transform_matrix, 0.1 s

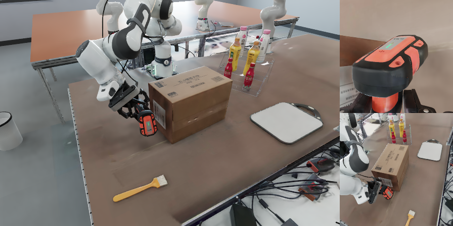R 564 -387 140, 16 48 -86, -6 -87 -49, 38. Camera 1206 -612 665, -70 38 -61, 48 87 0
matrix: 0.986 -0.059 0.158 0.564 -0.129 -0.868 0.479 -0.387 0.109 -0.492 -0.863 0.140; gripper: 0.038

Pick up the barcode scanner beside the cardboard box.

matrix: 0.985 -0.059 0.161 0.564 -0.131 -0.866 0.482 -0.387 0.111 -0.496 -0.861 0.109; gripper: 0.000
